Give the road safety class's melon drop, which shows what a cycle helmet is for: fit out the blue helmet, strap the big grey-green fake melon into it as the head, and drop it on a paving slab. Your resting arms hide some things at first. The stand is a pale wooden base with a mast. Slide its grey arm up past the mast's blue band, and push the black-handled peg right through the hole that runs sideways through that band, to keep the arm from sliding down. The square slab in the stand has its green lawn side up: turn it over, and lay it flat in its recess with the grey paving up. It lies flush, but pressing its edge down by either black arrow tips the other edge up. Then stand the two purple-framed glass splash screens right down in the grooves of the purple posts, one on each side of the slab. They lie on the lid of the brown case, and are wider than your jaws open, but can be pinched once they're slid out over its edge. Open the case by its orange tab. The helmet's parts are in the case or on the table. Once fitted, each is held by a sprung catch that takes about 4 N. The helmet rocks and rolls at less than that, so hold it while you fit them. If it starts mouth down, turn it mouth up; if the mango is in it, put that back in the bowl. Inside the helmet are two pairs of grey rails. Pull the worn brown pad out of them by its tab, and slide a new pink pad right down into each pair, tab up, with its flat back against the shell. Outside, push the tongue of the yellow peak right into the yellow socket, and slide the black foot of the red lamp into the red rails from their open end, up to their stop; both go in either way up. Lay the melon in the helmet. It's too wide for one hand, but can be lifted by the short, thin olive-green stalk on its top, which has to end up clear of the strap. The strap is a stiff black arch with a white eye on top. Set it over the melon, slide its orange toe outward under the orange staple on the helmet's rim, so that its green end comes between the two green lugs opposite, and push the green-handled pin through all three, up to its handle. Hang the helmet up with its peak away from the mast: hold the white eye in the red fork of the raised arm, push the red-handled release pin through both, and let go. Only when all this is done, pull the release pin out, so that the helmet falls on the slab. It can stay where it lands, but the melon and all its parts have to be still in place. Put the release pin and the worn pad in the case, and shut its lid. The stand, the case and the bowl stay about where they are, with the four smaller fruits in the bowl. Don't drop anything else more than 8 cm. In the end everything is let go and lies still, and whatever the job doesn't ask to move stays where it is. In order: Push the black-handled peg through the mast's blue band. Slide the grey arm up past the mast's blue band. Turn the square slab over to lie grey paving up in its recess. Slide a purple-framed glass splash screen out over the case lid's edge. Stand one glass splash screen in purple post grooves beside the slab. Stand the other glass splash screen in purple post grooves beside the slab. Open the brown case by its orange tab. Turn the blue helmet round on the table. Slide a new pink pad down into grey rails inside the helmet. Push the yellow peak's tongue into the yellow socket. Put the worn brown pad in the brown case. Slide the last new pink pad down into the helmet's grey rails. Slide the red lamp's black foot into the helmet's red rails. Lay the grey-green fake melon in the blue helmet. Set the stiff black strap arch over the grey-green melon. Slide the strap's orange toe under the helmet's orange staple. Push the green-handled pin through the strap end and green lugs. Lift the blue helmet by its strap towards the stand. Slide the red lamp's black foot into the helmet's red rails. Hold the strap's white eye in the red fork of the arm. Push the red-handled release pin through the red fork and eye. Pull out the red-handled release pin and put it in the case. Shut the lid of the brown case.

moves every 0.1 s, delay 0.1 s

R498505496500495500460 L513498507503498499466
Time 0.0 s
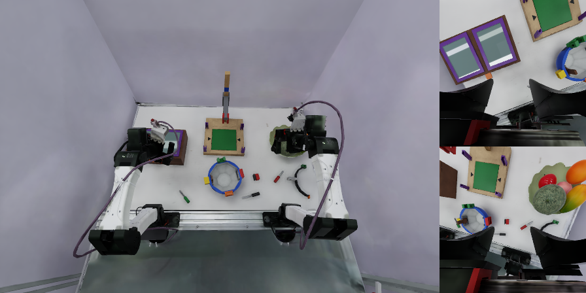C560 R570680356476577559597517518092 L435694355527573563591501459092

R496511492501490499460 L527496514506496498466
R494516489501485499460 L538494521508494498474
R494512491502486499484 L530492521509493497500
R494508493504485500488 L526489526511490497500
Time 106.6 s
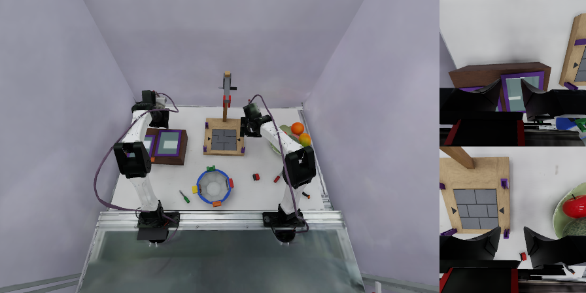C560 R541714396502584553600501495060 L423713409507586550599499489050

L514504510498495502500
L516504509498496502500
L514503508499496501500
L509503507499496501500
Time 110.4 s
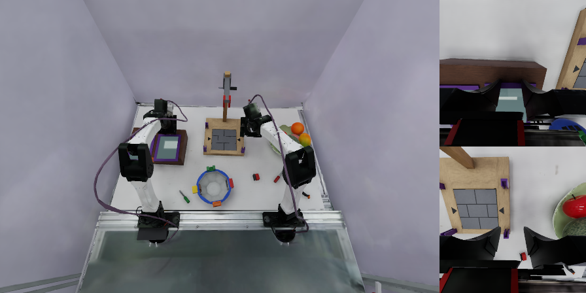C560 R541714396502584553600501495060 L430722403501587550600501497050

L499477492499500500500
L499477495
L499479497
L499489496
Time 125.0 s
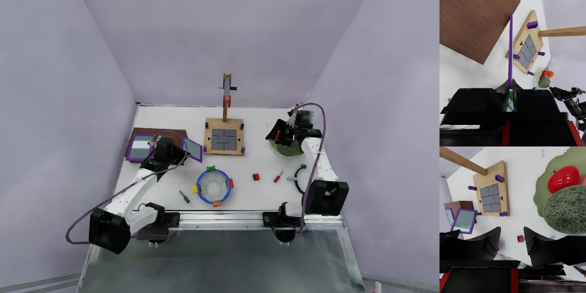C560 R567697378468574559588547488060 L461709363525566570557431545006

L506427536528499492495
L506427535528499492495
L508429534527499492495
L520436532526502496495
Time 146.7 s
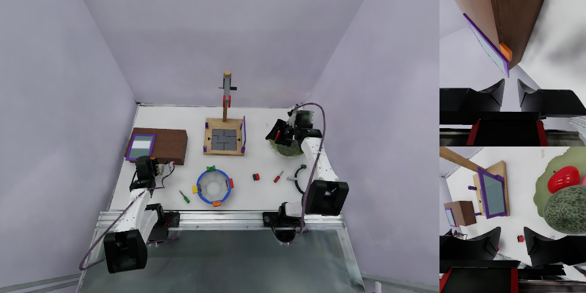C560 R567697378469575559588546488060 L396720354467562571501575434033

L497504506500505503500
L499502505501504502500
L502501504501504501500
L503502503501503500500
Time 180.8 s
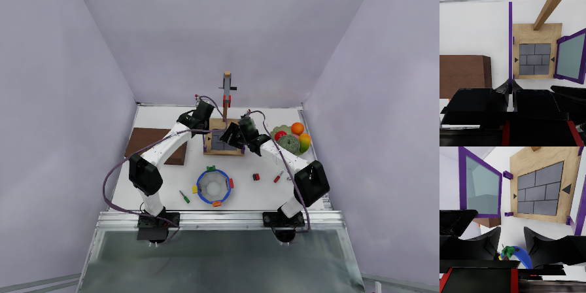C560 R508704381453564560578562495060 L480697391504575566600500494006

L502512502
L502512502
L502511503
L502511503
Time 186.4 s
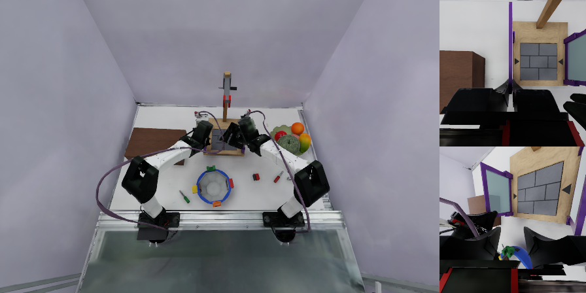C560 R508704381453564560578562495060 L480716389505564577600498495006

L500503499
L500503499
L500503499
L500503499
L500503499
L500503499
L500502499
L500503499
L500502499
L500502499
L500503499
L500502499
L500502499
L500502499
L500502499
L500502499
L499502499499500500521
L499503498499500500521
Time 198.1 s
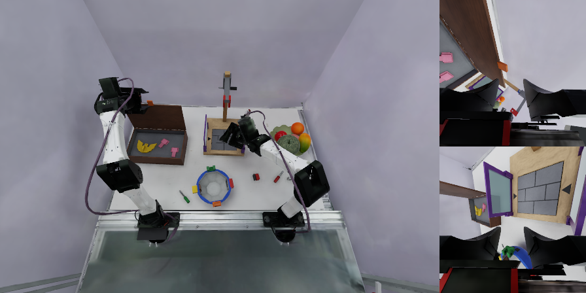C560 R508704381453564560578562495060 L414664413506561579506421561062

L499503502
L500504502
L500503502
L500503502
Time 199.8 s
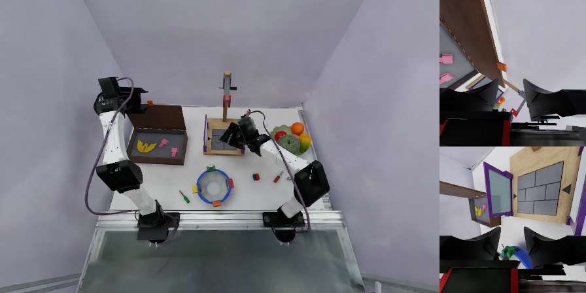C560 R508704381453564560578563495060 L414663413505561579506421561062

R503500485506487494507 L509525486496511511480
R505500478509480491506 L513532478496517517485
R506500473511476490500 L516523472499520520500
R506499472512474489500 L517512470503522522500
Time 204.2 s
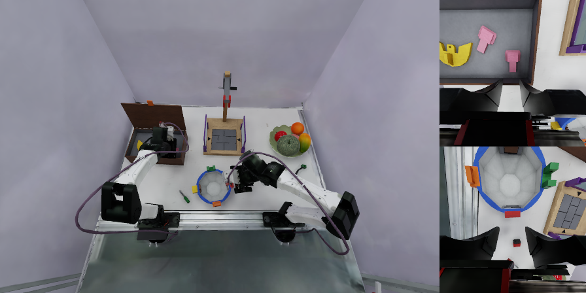C560 R522714326443582509486480597067 L435723369503583555600501493043

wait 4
R495508501498500502500 L502510506
R492514502496499503500 L503520509
R491515502495499504500 L503522510
R486515503495499506500 L502525510
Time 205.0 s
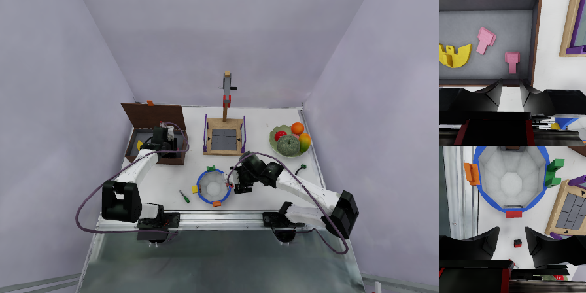C560 R522718325445583506485483597067 L435725371503583555600501493043

R484511505495499508500 L501524507
R483510505496499508500 L501524505500501499500
R486506505496499507500 L500521502
R487504504497499507500 L500518501
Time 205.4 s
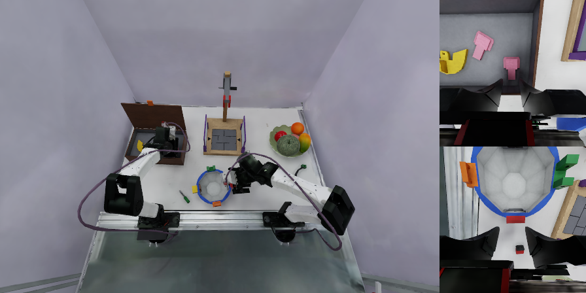C560 R520722326443582502485486598067 L436728373503583556600501493043

R488503504497499507500 L499516500
R489505504497499507500 L499517499
R489506503497499506500 L499518498
R490506503497499506500 L499519497
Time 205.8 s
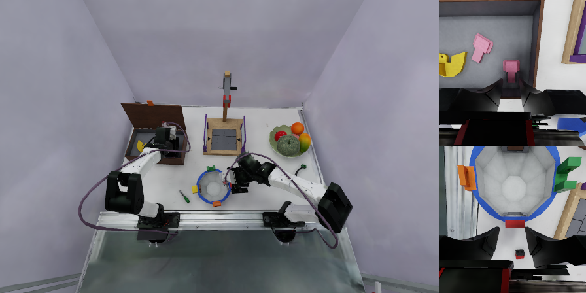C560 R518724326441581500484488598067 L436729375503582557600501493043

R489504503497499506500 L499518497
R491502503497500506500 L499516496
R492500503498500505500 L499515496
R494498503499500504500 L499514495
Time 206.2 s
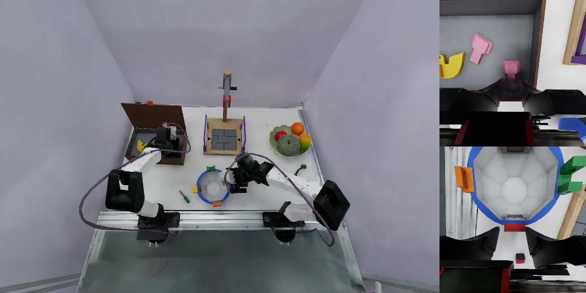C560 R516727326439579498484490598067 L436730375503582557600501493043

R495498502499500504500 L499514495
R495498502499500504500 L498514495
R495498502499500504500 L499512495
R496498502499500503500 L500507497
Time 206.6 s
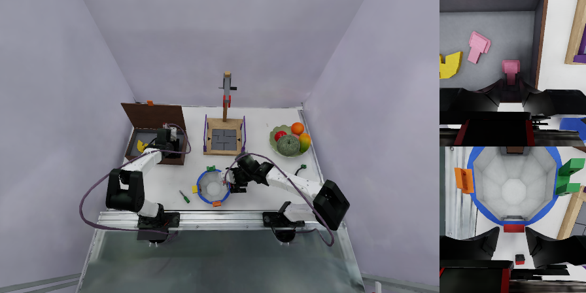C560 R516726327438578498484490598067 L436734374504583555600501492043

R498499501
hold
hold
hold
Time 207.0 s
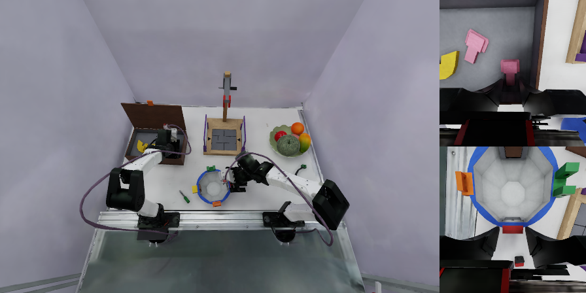C560 R515726327436577497484490598067 L436734374504583556600500492043

R500500500500501500460 L499501499500500500460
R501501500500501499460 L499501499500500500460
R501501500500501499460 L500501499500500500469
R501501500500501499460 L498501498499499501482
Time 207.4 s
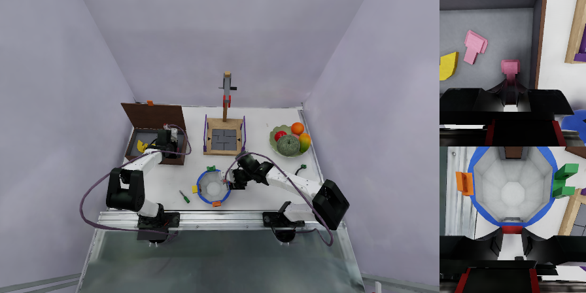C560 R515726327436577497484490598044 L437734374505583556600500491019

R501501500500501499460 L498501498499499501482
R501501500500501499460 L498501498499499501482
L498501498
L498501498
L499501498
L499501498
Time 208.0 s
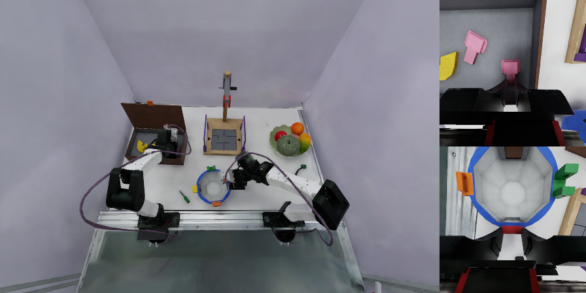C560 R515726327436577497484490598044 L437734374505583556600500491019

L499501498
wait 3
L499501498
hold
L499500498
L499501498
L499501499
L498500499
L498500499
L499500499
hold
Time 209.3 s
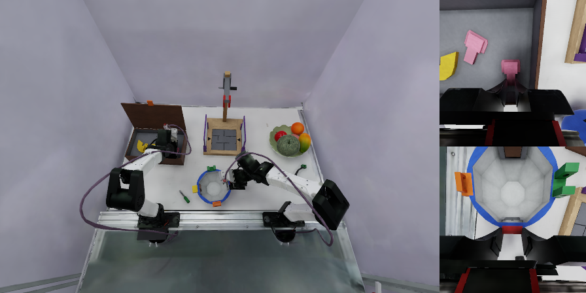C560 R515726327436577498485490598044 L437734374505583556600500491019

hold
L498500499
L498500499
R500497498499507501490 L499497503
R500494497498515501490 L500494508
R500493496498522501490 L501494517
R498492496498526502490 L503494527
R496493499498529503490 L504494534503501499490
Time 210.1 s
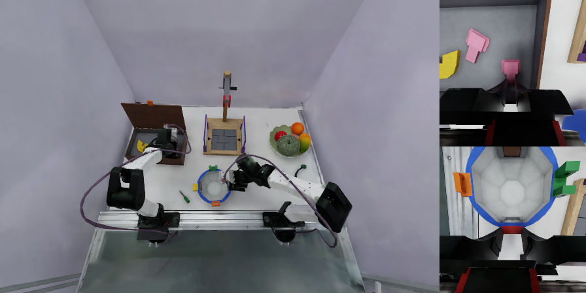C560 R516726325438578504496492600044 L436734375503585553600502492019

R494493501498530504490 L505494537504501498490
R491493503498531505490 L505496532505501497490
R490493506499532504490 L505499529505501497490
R489493508500533505490 L504499523506502497490
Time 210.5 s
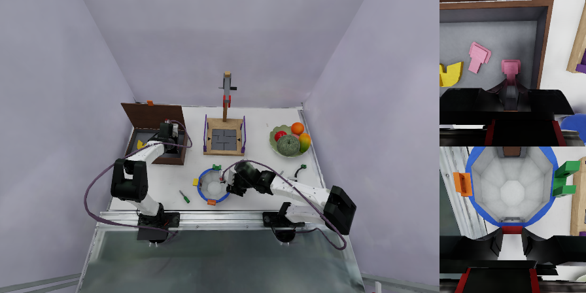C560 R515726322440579515519496598044 L436734380501586552600503493019

R488493509501534505490 L504499520506502497490
R487493510501534505490 L504498519506502497490
R485493511501534505490 L504498518506501497490
R483493513501534505490 L504498518506501497490
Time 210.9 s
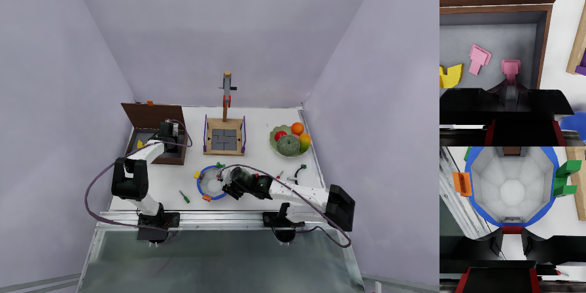C560 R512726320447579530547498588044 L436734381501586552600503493019

R482491514501534504490 L504498518506501497490
R482491514502533504490 L504499518506502497490
R484491514502531504490 L504499518506502497490
R487490512502527504490 L504499518506502497490
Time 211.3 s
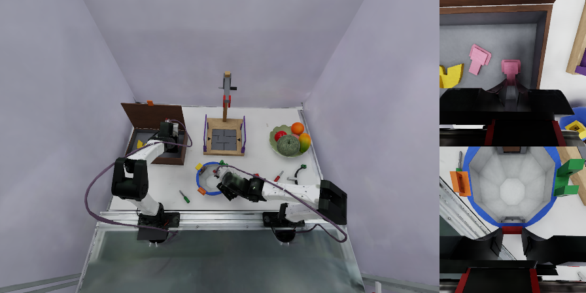C560 R508727321455580541566499575044 L436734381501586552600503493019

R489491512502524504490 L504498518506501497490
R489491511502521503490 L504499518506501497490
R488492511502520503490 L504499518506502497490
R489493511502518503490 L504498518506502497490
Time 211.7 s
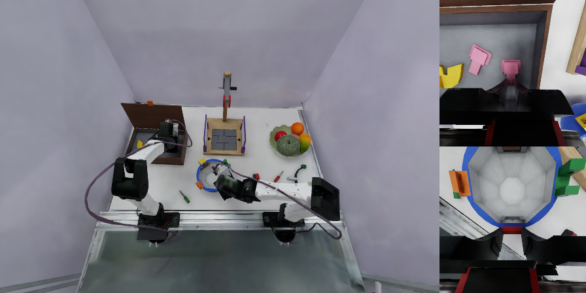C560 R505727322463580548580501560044 L436734381501586552600503493019

R492492510503514503490 L504498518506502497490
R495492508503509502490 L504498518506501497490
R496492507503506501490 L504498518506501497490
R496491507503504501490 L504498518506501497490
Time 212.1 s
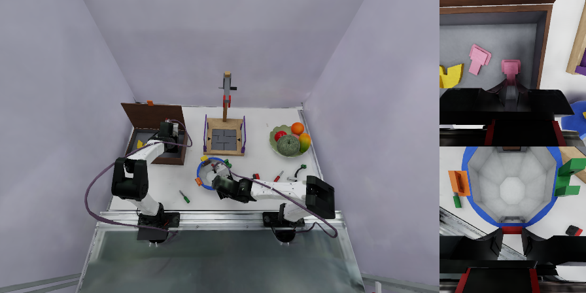C560 R503727323467580551586502552044 L436734381501586552600503493019

R497492507504504500490 L504498518506502497490
R497492507504503501490 L504499518506502497490
R497492506503502501490 L504499518506502497490
R495492504502501503490 L504498518506501497490
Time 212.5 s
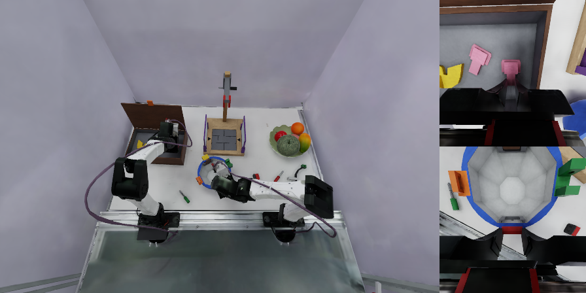C560 R504727324471580553587500549044 L436734381501586552600503493019

R493492503502500503490 L504499518506501497490
R492493502501500504490 L504498518506501497490
R491493502501500504490 L504498518506502497490
R491493502501499504490 L504499518506502497490
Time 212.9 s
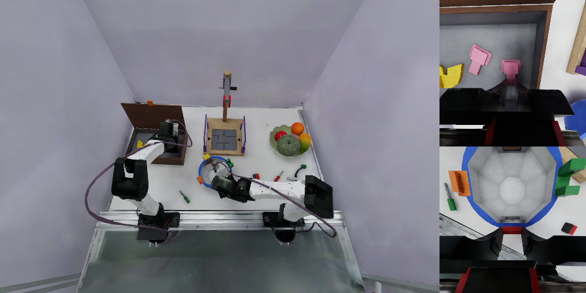C560 R505727324472580554588498548044 L436734381501586552600503493019

R492494502501499504490 L504499518506502497490
R494497501501499503490 L504499518506501497490
R495497501501499503490 L504498518506501497490
R496498501 L504499518506502497490
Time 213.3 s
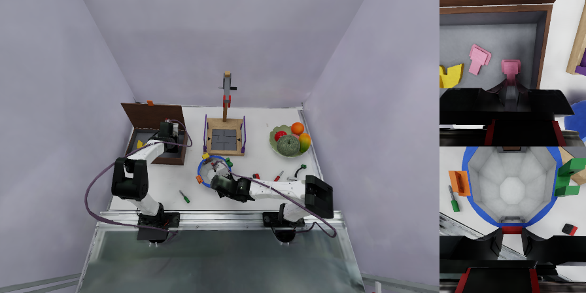C560 R504726325471579554588500548044 L436734381501586552600503493019

R497498500 L504498518506502497490
L504499518506502497490
L504498518506501497490
R502500499 L504498518506501497490
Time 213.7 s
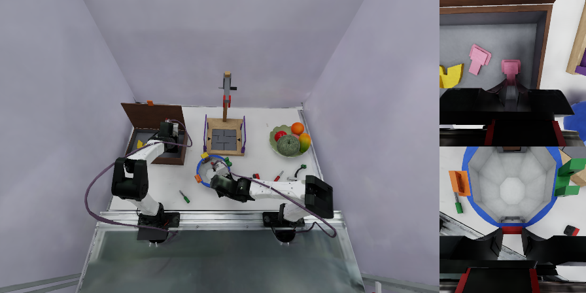C560 R502725325469578554588501548044 L436734381501586552600503493019

R502501499 L504499518506501497490
R502501499 L504499518506502497490
R502501499 L504499518506502497490
R502501499 L504499518506502497490
R502501499 L504499518506502497490
R502501499 L504499518506501497523
R502501499 L504498518506501497523
R502502499 L504498518506501497522
R502502499 L508499517505503495500
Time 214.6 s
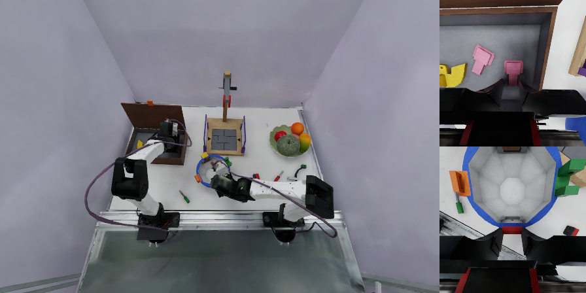C560 R502725325468578555587501549044 L435734382499585552600505494039

R501502499 L510499517505503495500
L510499517505503495500
L509499517505503495500
L509499517505503495500
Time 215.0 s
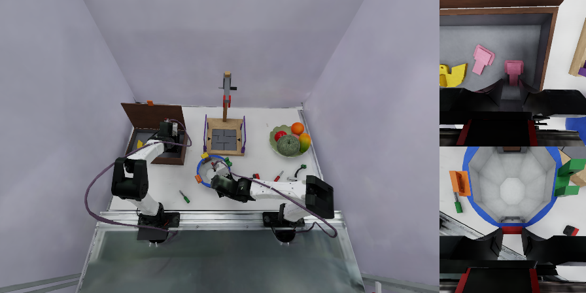C560 R503725325469578555587501549044 L434734382499585552600505494041

L509499515505503496500
L508497512511503496500
L508494510517503495500
L508492507523503495500
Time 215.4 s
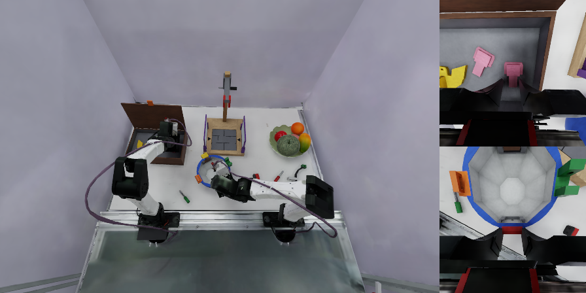C560 R503725325469578555587501549044 L435734383500584554600504494041

L508489505526504495500
L508487504526504496500
L507486503526504496500
L507484502525504497500
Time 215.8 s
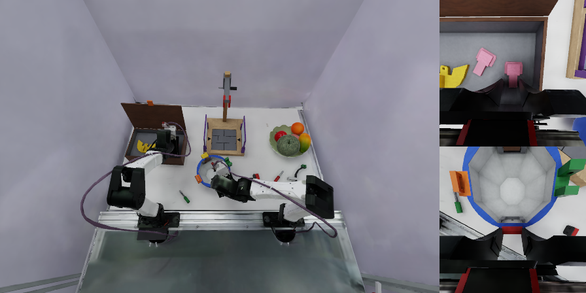C560 R503725325469578555587501549044 L435733382502571570600503495041

L506482501526504497500
L506482503520504498500
L507483506515504498500
L507483509510504499500
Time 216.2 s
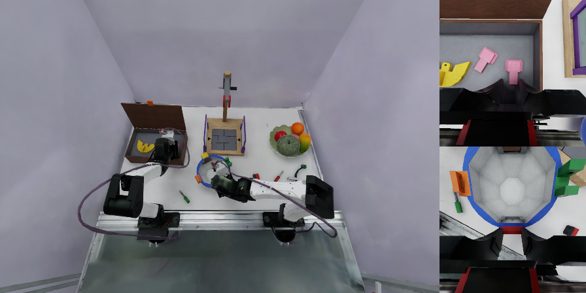C560 R503725325469578555587501549044 L434733380503558582600502495041

L507484508509504499500
L507484508509504499500
L507484508508504499500
L507485508508503499500
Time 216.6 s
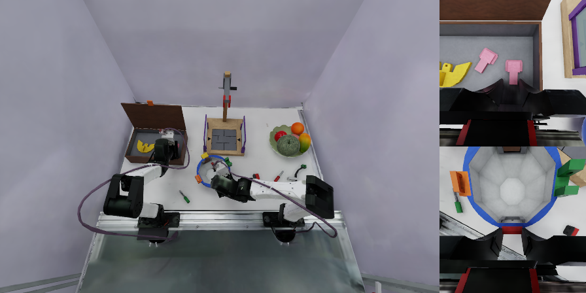C560 R503725325469578555587501549044 L434733381503557582600502495041

L506485507507503499500
L506487507506502499500
L504491505504502499500
L502496503
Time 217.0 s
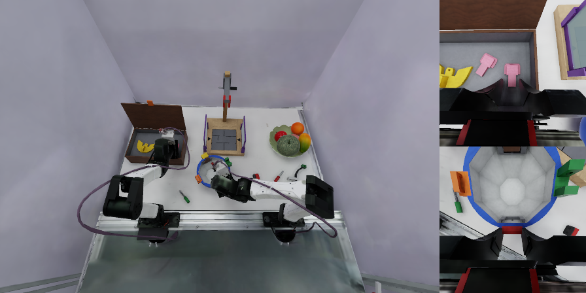C560 R503725325469578555587501549044 L436730382505552585600502493041

hold
hold
hold
hold
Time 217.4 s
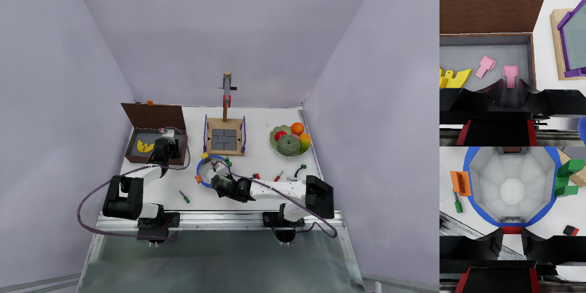C560 R503725325469578555587501549044 L436729383506551586600501492041

R500500500500500500522
R500500500500500500522
R500500500500500500521
R504502499
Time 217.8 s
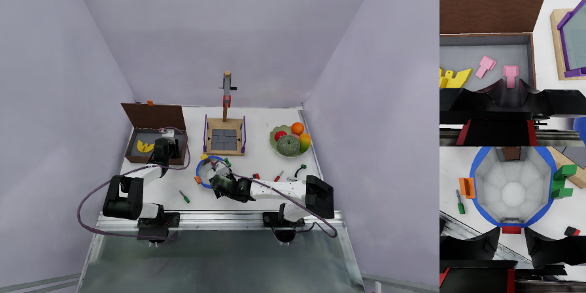C560 R501725325467577555587503549064 L436729383506551586600501492041

R506504498499500497500
R507504498499500496500
R507504498499500496500
R506504498499500497500
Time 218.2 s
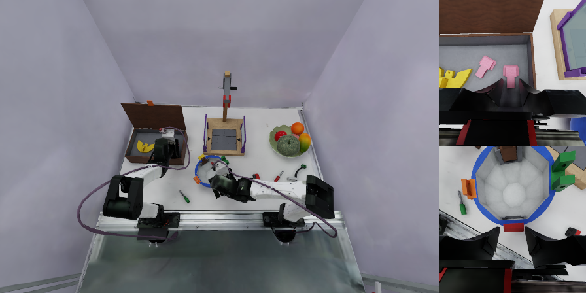C560 R501725325467577555587503549065 L436729383506551586600501492041

R505503499499500497500
R503502499
R502502499
R506489492
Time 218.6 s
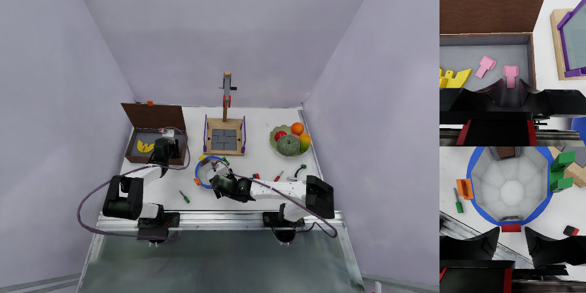C560 R503725325469578555587501549065 L436729383506551586600501492041

R509476484
R511466486500495502500
R510460494501491504500
R510465508501486504500
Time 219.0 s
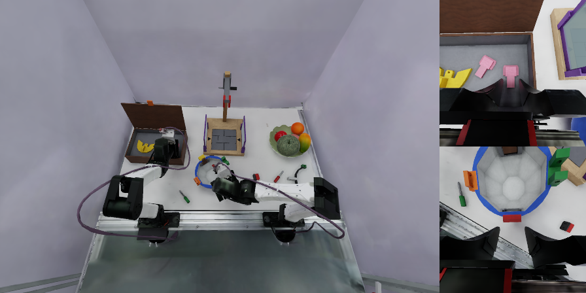C560 R505719321466577554586501552065 L436729383506551586600501492041

R509472515500479502500
R506475520500474502500
R503474519501470503500
R498472516501466504500
